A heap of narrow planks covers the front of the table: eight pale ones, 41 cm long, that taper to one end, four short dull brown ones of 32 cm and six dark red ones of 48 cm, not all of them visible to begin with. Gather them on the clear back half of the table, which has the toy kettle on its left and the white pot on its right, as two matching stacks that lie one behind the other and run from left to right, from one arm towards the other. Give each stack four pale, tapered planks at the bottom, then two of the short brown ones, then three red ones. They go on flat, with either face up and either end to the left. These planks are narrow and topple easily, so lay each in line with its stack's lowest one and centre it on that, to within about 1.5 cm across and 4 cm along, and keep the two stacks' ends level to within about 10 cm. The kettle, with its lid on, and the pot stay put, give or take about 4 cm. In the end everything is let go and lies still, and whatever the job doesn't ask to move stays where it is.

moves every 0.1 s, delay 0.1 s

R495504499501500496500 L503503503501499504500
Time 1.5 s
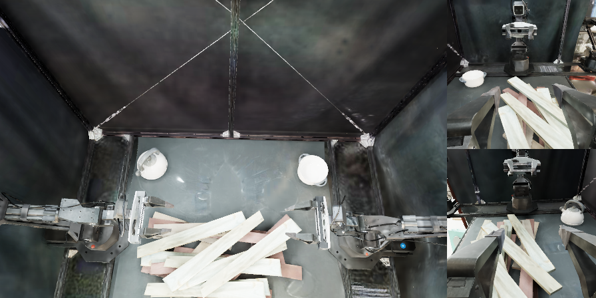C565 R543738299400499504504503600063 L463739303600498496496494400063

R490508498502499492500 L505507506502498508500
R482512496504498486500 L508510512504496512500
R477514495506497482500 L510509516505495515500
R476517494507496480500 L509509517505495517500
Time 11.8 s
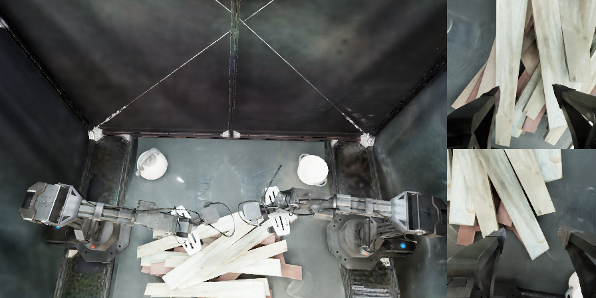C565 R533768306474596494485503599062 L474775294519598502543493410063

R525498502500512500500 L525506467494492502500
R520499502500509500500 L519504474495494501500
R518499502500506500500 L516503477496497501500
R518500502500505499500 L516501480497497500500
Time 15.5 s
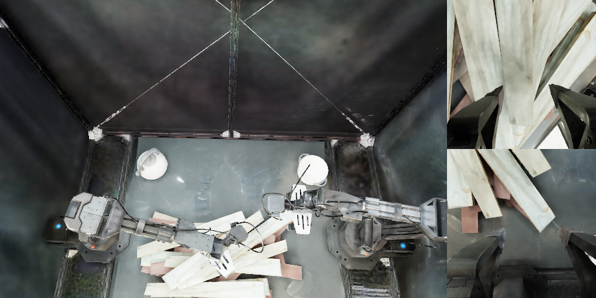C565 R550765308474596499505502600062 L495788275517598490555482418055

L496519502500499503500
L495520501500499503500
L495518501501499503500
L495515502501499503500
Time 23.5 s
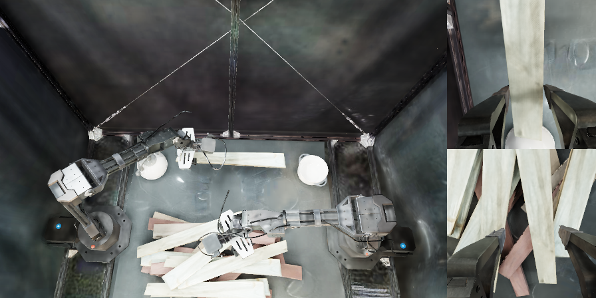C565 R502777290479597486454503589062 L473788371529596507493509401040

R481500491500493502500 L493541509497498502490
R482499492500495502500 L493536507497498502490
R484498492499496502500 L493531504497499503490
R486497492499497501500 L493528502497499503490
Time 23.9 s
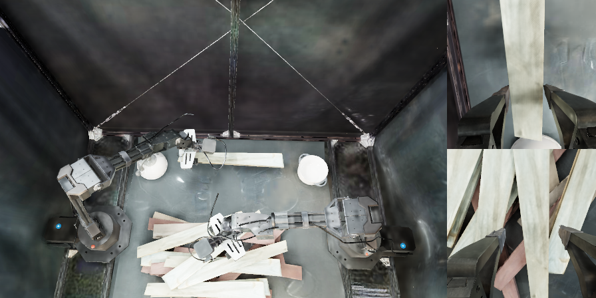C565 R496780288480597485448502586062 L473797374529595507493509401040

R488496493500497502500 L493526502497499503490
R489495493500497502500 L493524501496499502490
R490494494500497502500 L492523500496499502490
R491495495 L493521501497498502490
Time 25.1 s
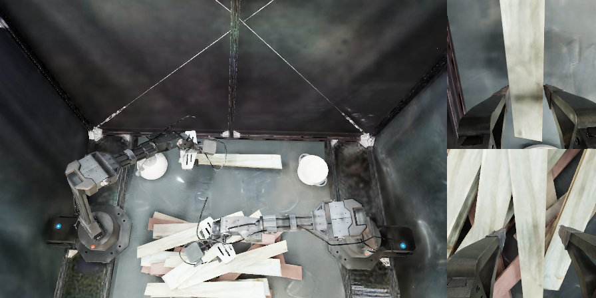C565 R489783286481597484446503584062 L473804376528596506493508401040

R499493498 L497507498
R499493500 L498503500
R500494500
R500494500
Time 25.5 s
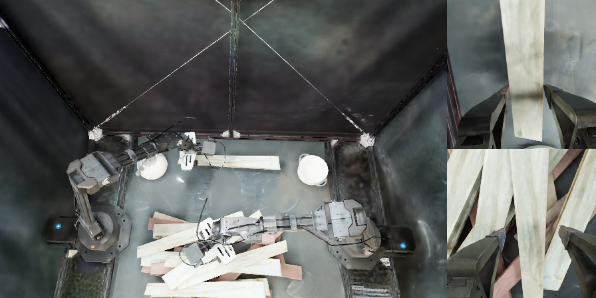C565 R489782285480597484445502584062 L472806376527596505494507400040

R500497500
hold
hold
hold
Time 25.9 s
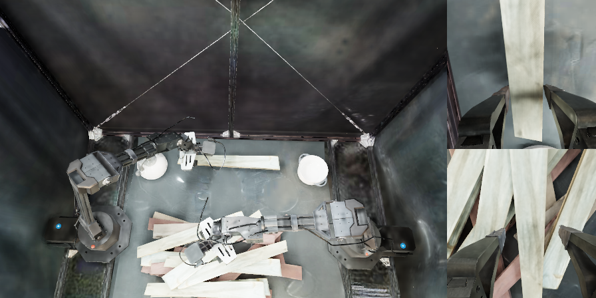C565 R489781285479597484445502584062 L471807376527596505494507400040

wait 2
R500512501 L503506499
R499523502 L504511499500499500490
R499525503500499499500 L505512498
R501527503 L504511497
R503530503 L503510497
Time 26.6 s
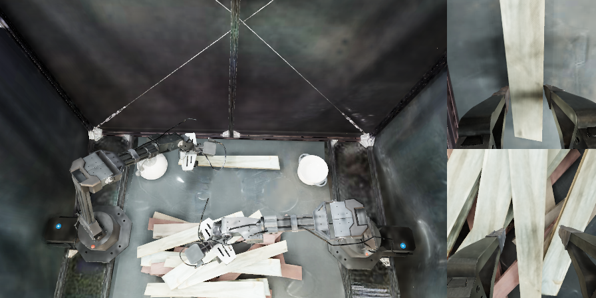C565 R488784285477596484444501583062 L472810376526596505495507400040

R502528503 L503509496
R502526503 L503507496
R503524503 L503506496500500500490
R503523503 L503505496
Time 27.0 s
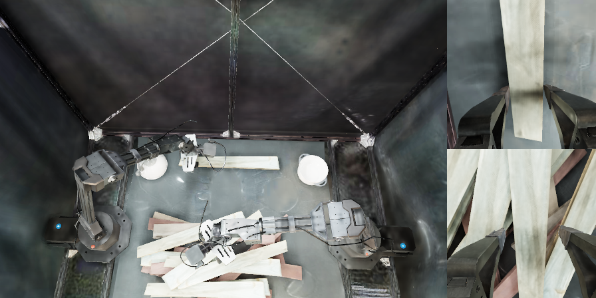C565 R488789285477596484444501583062 L472813376526596505496507400040

R503521502 L503505496
R503522503 L503505496
R503520503 L503505496
R503517503 L503503496
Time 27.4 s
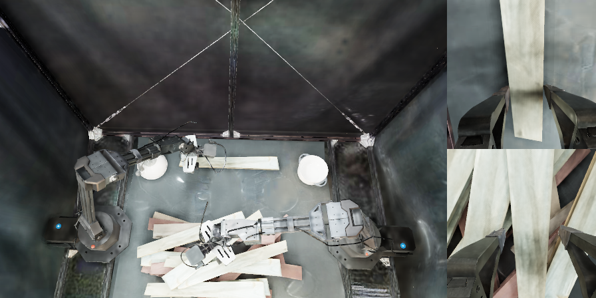C565 R488792285477596484444501583062 L472815376526596506497507400040

R503515503 L503501496
R504515503500501497500 L503501496
R504514503 L502501496
R504513503 L502501496
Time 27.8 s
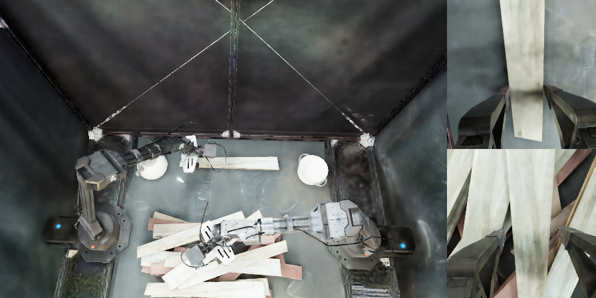C565 R488793285477596484444501583062 L472815376526596506496507400040

R504512503 L503500497
R503510502 L501500498
R501506503
R501503502
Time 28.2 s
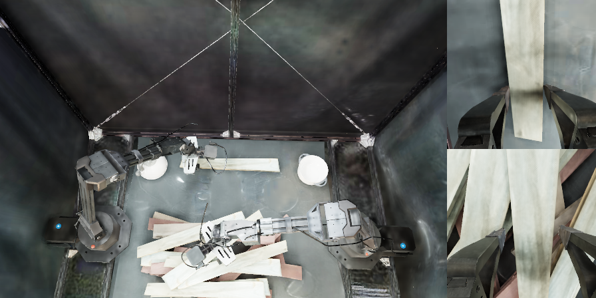C565 R488795285479596484444502583062 L473815375526596505496507400040

R500500502
hold
hold
hold
R499500500500500500473 L500499501500499500524
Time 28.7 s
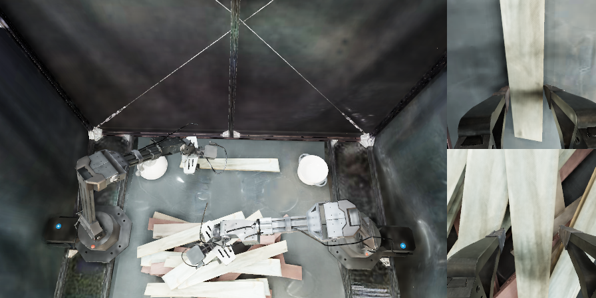C565 R489796286479597484444502583062 L473815375526596505496507400040

R499500501500500500473 L501499500500500500524
R500500501500500500484 L500500500500500500516
R500500500500500500489
R500500500500500500489
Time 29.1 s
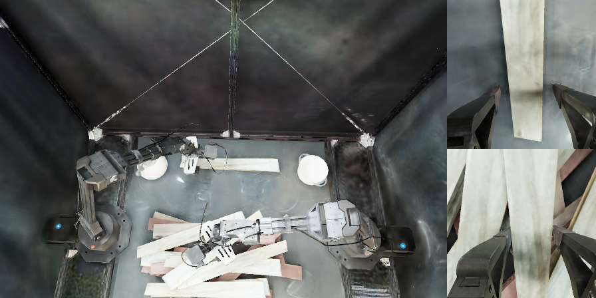C565 R489796286480597484444502583047 L473815375526596505496506400062

R500500500500500500489
hold
R500487500 L500488500
R501475501 L500477500
R509469511500502501490 L501463501500499499500
R515465519500505502490 L502453502501498498500
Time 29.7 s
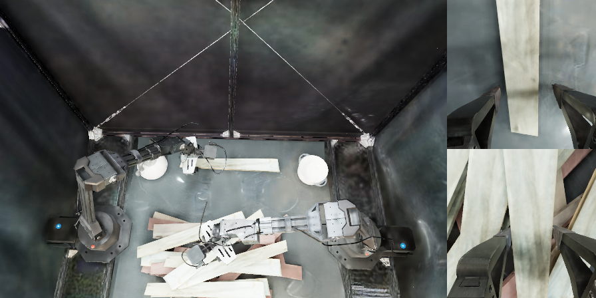C565 R490794286482597484444503583047 L471813374524597503496504400062

R519465525500507503490 L502452503502497498500
R524475529500508502490 L499453498502497498500
R527483530500509502490 L496455493501497498500
R529488531500510502490 L493457490501497498500
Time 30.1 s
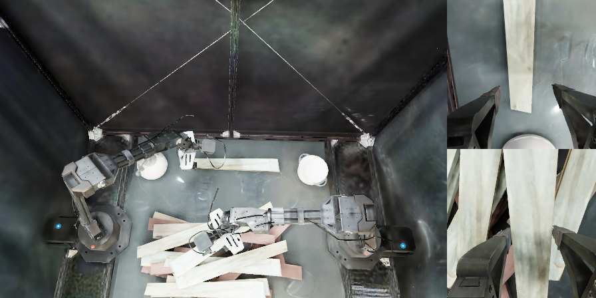C565 R497786295480597485451503587047 L470799373525597504500504400062

R518490520500507502490 L496469494
R517492521500507502490 L492475489501498499500
R519494524500508502490 L487477482500497500500
R522493531500509502490 L483474476500496500500
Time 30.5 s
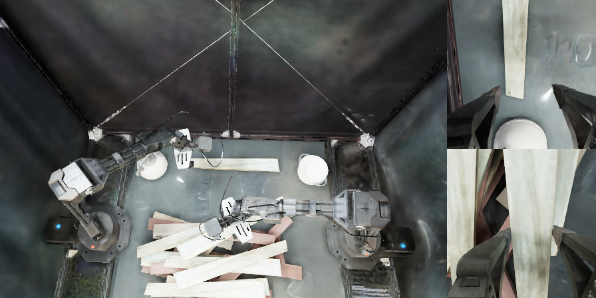C565 R505785303479597487459503591047 L468789370526597505503504400062

R515494524500507501490 L487482484
R511495526500507501490 L486485482500498499500
R510495529500507501490 L482487477500497500500
R511495537500509502490 L479484472500496500500
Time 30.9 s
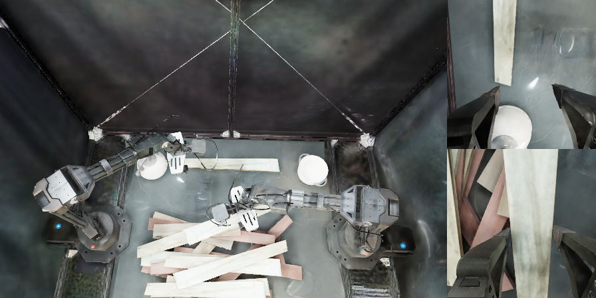C565 R510785313478597489468503595047 L463783363526596506507504400062

R508496528501507502490 L486489481
R503495528501506501490 L487492480500498500500
R500495530501506501490 L485493475499497500500
R498495539501508501490 L484491468499497500500
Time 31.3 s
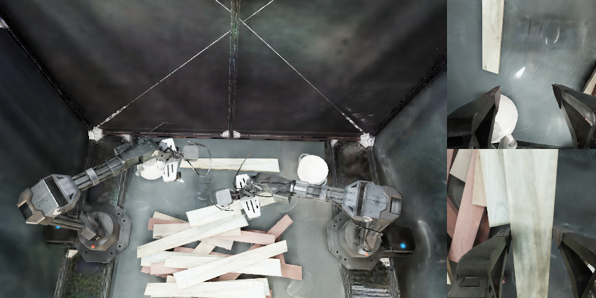C565 R513784324476597492477503597047 L458779355526596506511504401062

R498497530500506501490 L489495477
R494499530500506501490 L493498476500498500500
R489498532500507501490 L495500471500497501500
R487498537500508501490 L497500464500497501500
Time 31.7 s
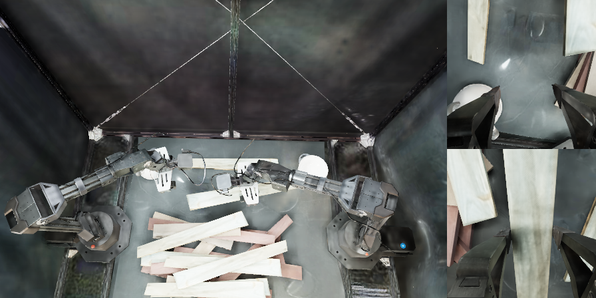C565 R512784336475597494486503599047 L454777344526596507516503401062

R492498529500507501490 L498500476
R491497529501507501490 L501504477500499501500
R488498532501508500490 L504506473499497501500
R486498538501509500490 L508507465499497500500
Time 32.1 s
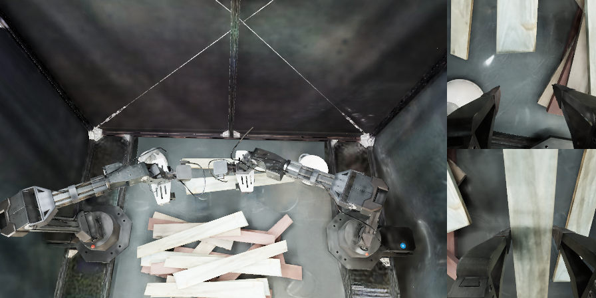C565 R510784346475597496494502600047 L454777335526596507519502402062

R491498529500507501490 L506505477
R491499530500505501490 L508507479500499501500
R488502532500504501490 L512509477500497501500
R487502538501504501490 L516512469500497501500
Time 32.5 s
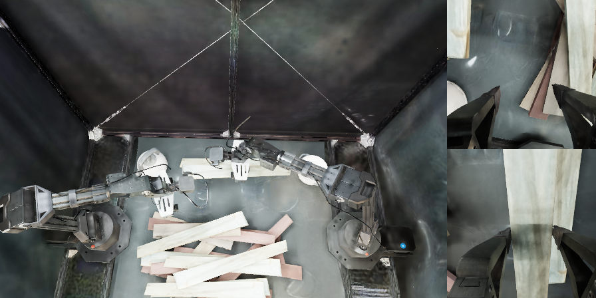C565 R506785357475597498502503600047 L457778325527596507522501403062

R491500528501503501490 L511511479
R492507524 L513512481501499502500
R490515524 L516514479500497502500
R489519524 L519514474
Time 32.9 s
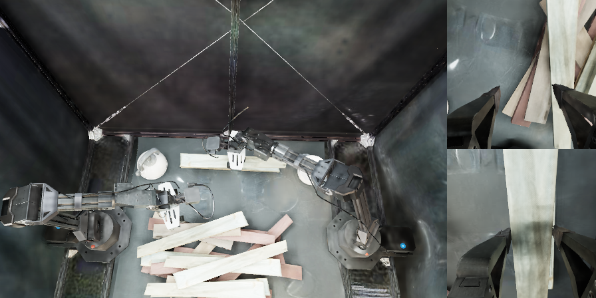C565 R503790368475597499505503600047 L462782315525596507526500404062

R492512519 L516509482501499501500
R495508512 L516506487
R495507505 L515505489
R495506502 L515505488501499499500
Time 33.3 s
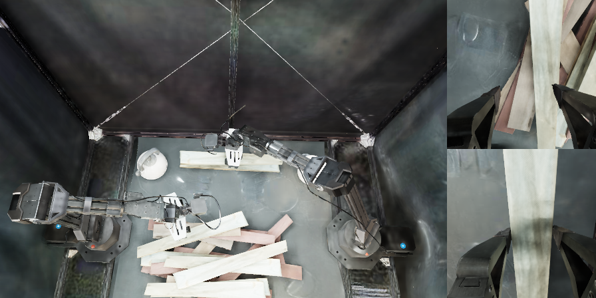C565 R503795373475597499506503600047 L465784309524597508528501404062

R497506501 L513504490
R498506499 L512504492
R499506499 L511503494
R499505499 L510502495
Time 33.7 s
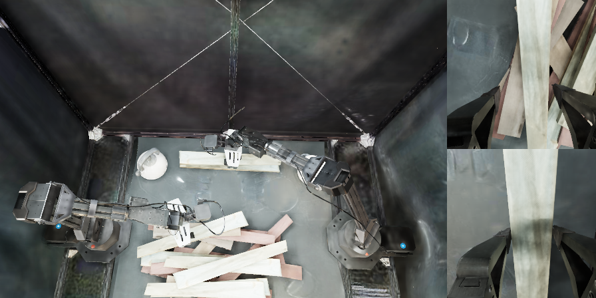C565 R502798373474597499506502600047 L468786305525597508529501404062

R499504499 L510501495
R499504499 L510502495
R499503499 L509502496500499500500
R499502499 L507501498
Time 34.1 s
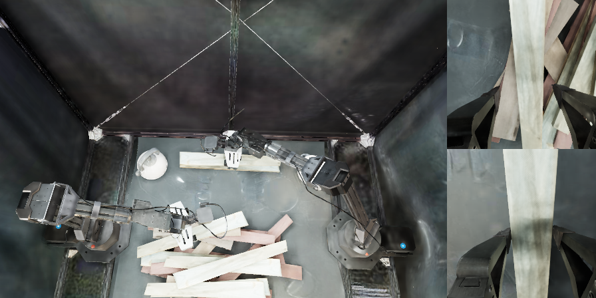C565 R502800373474597499506502600047 L470787303525597508529501404062

L506500500
R499498499 L505500500
R499497499 L505500501
R499497499 L505500500
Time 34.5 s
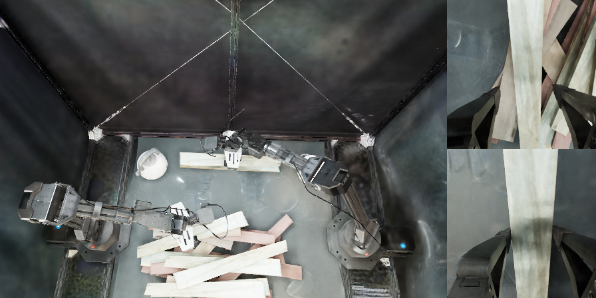C565 R502801373475597499506502600047 L471787302525597508529500404062

R498497499 L504499500
R499497499 L502499501
R499497499
R500498500
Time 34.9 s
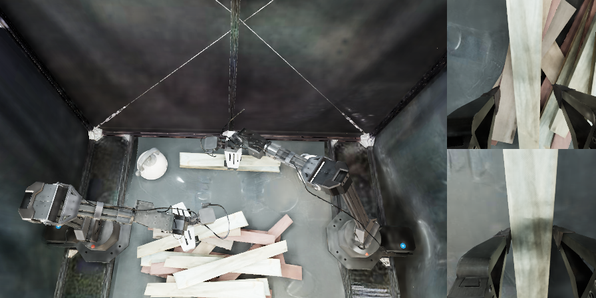C565 R502801373475597499506502600047 L472787302525596508529500404062

R499497501
R499497500
R499497500
R499497501
R499502502 L501509499
R499506503 L502517498
R500509503 L501524497
R500513502 L497527497
R502516501 L496526498
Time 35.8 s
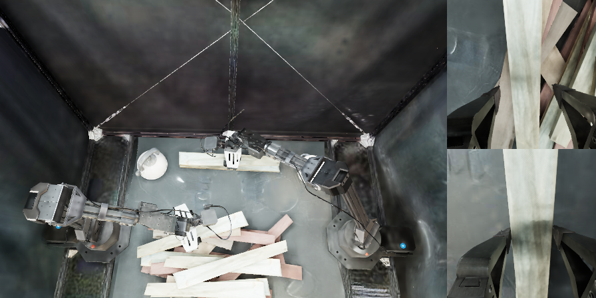C565 R501801374473596500505501600047 L474791302526596508530500404062

R503517501 L495522498501501502500
R503515500 L494515500
R504514500 L494514500
R504515500 L494513500
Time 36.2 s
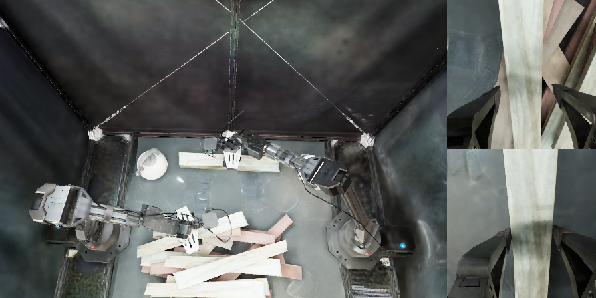C565 R501803374473596501505501600047 L474797301526596509529501404062

R504515500 L493514500
R503515500 L493513500
R503515500 L494513500
R503515500 L494513500
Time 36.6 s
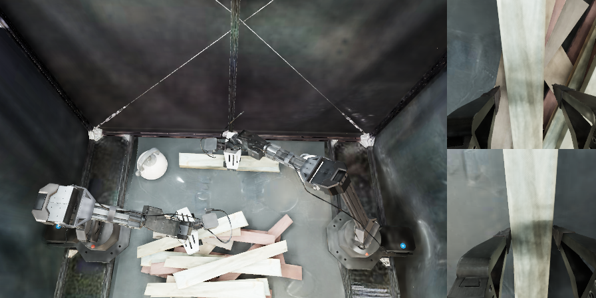C565 R501805374473596501505501600047 L474800301526596509529501404062

R504514500 L494510500
R504512500 L494507500
R504511500 L493505500
R503511500 L493505500
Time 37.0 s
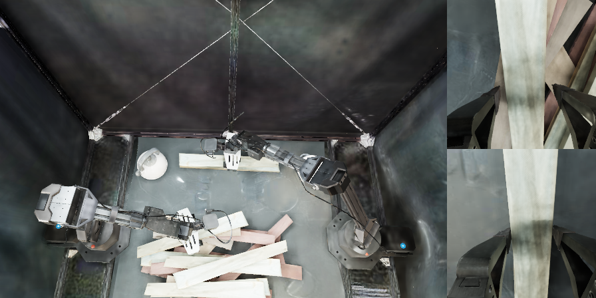C565 R501806374473596501505501600047 L474802301526596509529501404062

R503511500 L494504500
R503508500 L495503500
R502504501 L497502500
R501502501 L498501500
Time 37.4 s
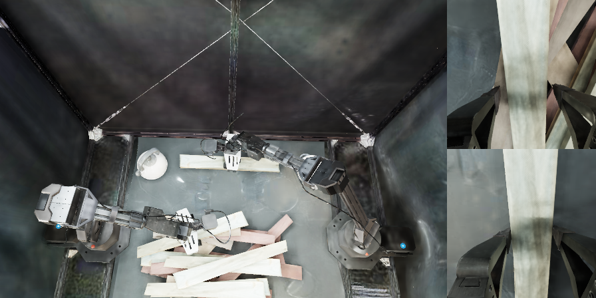C565 R501808374474596500505502600047 L473803301525596509529502404062

hold
hold
hold
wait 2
R500499499500499500517 L500499499500500499473
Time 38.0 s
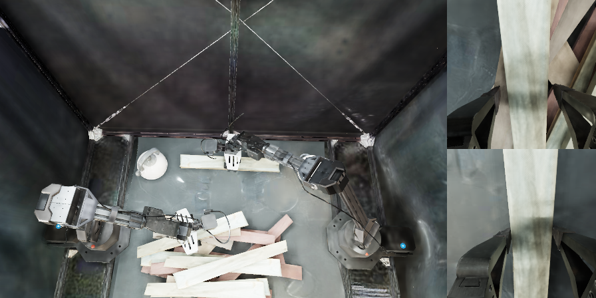C565 R502808374474597500505502600047 L472803301524597509529502404062

R500499499500499500517 L500500499500500500473
R500499499500500500511 L501499500500500500485
L501498501500500500489
L501499501500500500489
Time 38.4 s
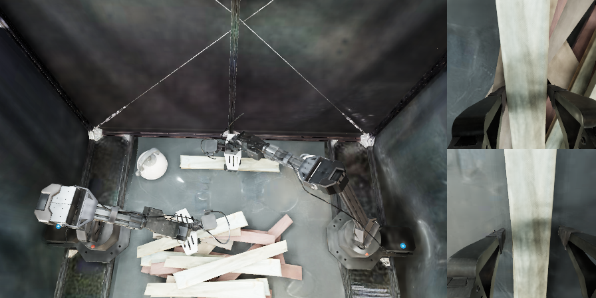C565 R502808374474597499505502600062 L472803301525597509529502404048

L501499501500500500489
R500487499 L501498501
R500475500
R503462497500499501500
R503450495502498502500
R506447493502498503500
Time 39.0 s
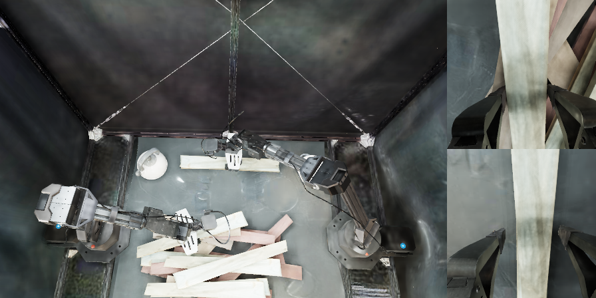C565 R503801372476597498504503600062 L472803301524597509529502404048

R518451481502497502500 L501488500
R527454469501496501500 L501476499
R530464466501496501500 L501467505500501498490
R527473466500496501500 L501462510499502498490
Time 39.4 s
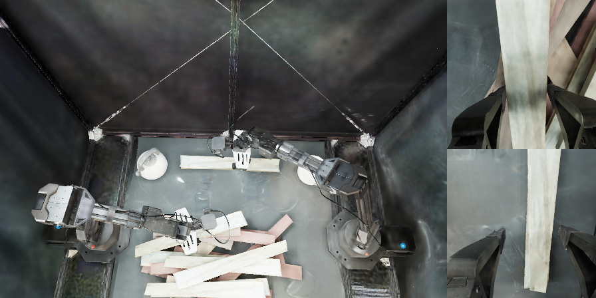C565 R510787366475597498502502600062 L471799301523597509528502404048

R525480467500495501500 L499462514499502498490
R516488478500497501500 L500474512
R517489478501497501500 L499484520500501498490
R521490474501497500500 L497490529500503499490
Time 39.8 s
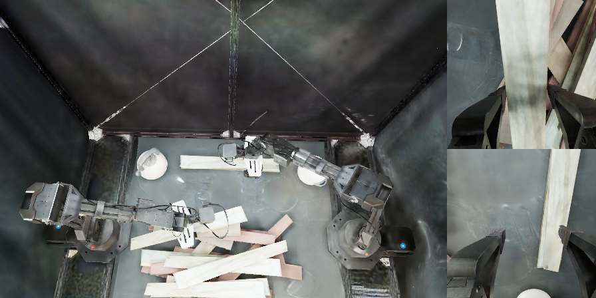C565 R519781357474597497498503600062 L470789305524597507524501403048

R524488468501496500500 L495491537500502499490
R516492477500496500500 L497494527
R516494477500496500500 L502497527500501499490
R520495472500497500500 L508498530500503499490
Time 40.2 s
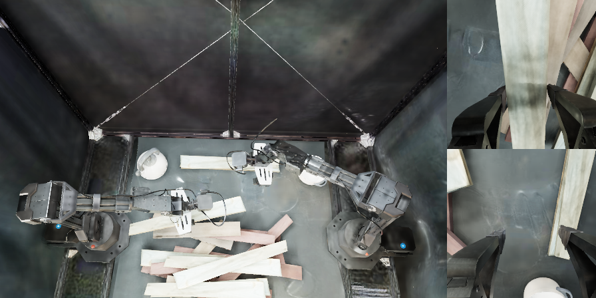C565 R527778348474596497495502600062 L469787315524597506519501402048

R523492466500496500500 L511498537500503499490
R515494475500497500500 L509501528
R513498474500497499500 L513501526500501500490
R514499468500497499500 L518501528500503500490
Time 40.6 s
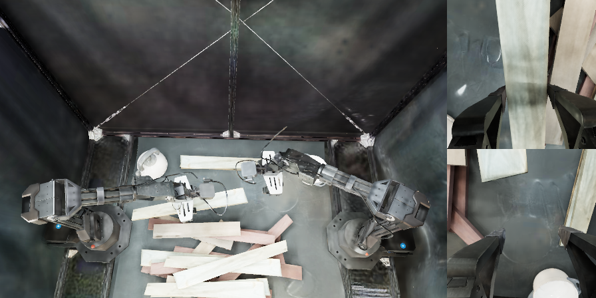C565 R532775339473596496492502600062 L472786325525597505515501401048

R515497461500497499500 L520501534500504500490
R510499472 L514501526
R505501472499497499500 L516500524499501500490
R503503467 L520501526499503500490
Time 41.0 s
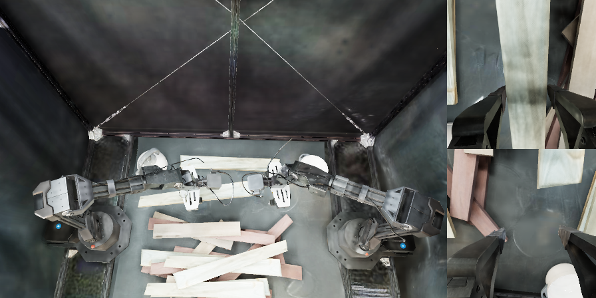C565 R537773328473596496489501599062 L477786334525597504510501400048

R501502458500497499500 L524500533500503500490
R500503469500497499500 L517501525
R494505471500496499500 L517500524500501500490
R490508470 L521500526499503500490
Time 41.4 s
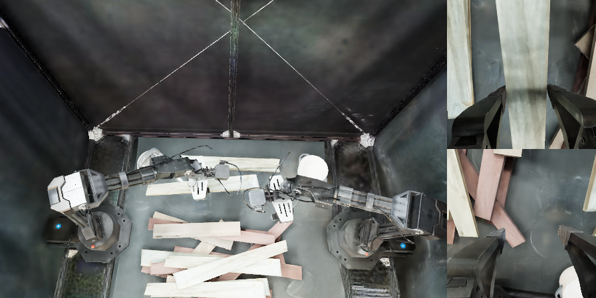C565 R537772317473596494486502599062 L483787342524597503506501400048

R486508461500497499500 L524500532499504499490
R490508471500496499500 L516500525
R486510475500496498500 L517500524500501499490
R480512476 L521499526500503500490
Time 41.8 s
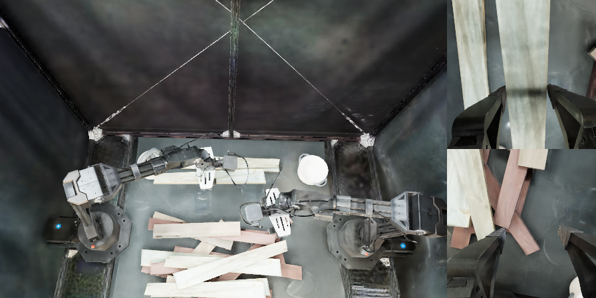C565 R533773306473596493483502598062 L489787350524597501501500400048

R474512468500497498500 L524499532500503499490
R480508476500497499500 L516499524
R478508477501497500500 L517500525500500499490
R473509477501498500500 L520502527
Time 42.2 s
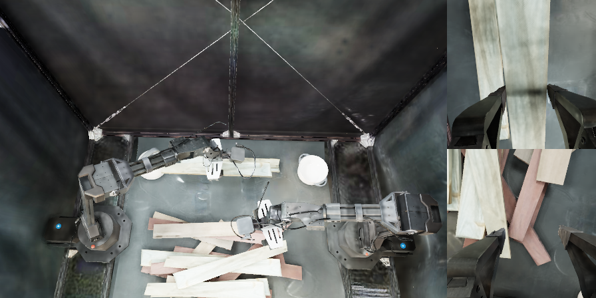C565 R526776297475596493481502598062 L497788359524597499497500400048

R468510470501496500500 L524504531500501499490
R478508477500497500500 L516502524
R477508477500497500500 L514507521
R473509476 L516512521
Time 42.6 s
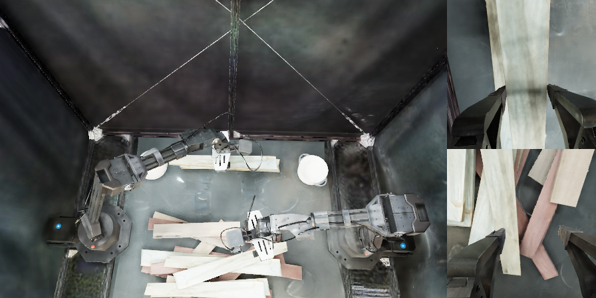C565 R519778290475596492477502597062 L502790367524597499495500400048

R471509471500497500500 L517517522
R478508476500497500500 L513511518
R481507481 L507508512
R481506484 L504508506
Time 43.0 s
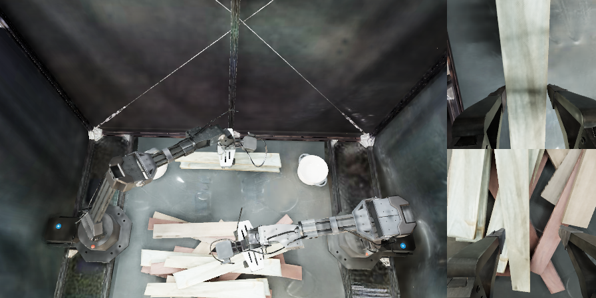C565 R512780282475596491475503597062 L506796372523597498495500400048

R482506484501499500500 L503507504
R486505486 L502506503
R488505488 L500506502
R490504490 L499506501
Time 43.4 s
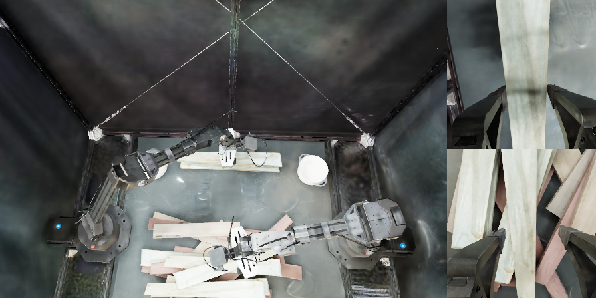C565 R507781278475596491474502597062 L508799373525597499495500400048

R490504491 L499507501
R491503491 L499507501
R492503491500499500500 L499505501
R492504491 L499505501
